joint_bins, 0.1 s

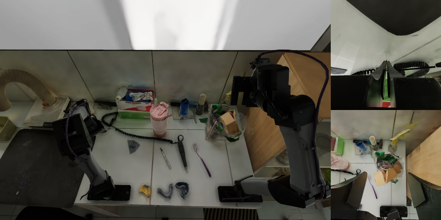R joints 20 76 116 -76 17 11, 276 -254 424, 83 -1 -55, 0 -100 1, 87. L joints 23 108 68 -50 3 -105, 328 406 27, 2 -4 -100, 78 62 -1, 3. Camera -159 34 956, 57 1 -82, 1 -100 -1

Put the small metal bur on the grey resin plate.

128 128 128 128 128 128 255 128 127 129 124 128 130 0
